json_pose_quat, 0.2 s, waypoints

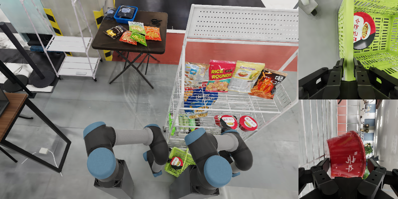R 552 -623 457, 98 8 -18, 18 1 98, 75. L 256 -134 188, -15 -35 -93, -36 -85 38, 17. Camera -165 48 1849, 56 2 -83, 6 -100 2
{"right": {"position": [0.552, -0.623, 0.457], "rotation": [0.434, 0.521, 0.562, 0.473], "gripper": 0.075}, "left": {"position": [0.256, -0.134, 0.188], "rotation": [0.187, 0.962, -0.193, -0.038], "gripper": 0.017}}

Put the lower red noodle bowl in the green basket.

{"right": {"position": [0.554, -0.625, 0.461], "rotation": [0.434, 0.521, 0.566, 0.469], "gripper": 0.080}, "left": {"rotation": [0.188, 0.962, -0.194, -0.038], "gripper": 0.000}}
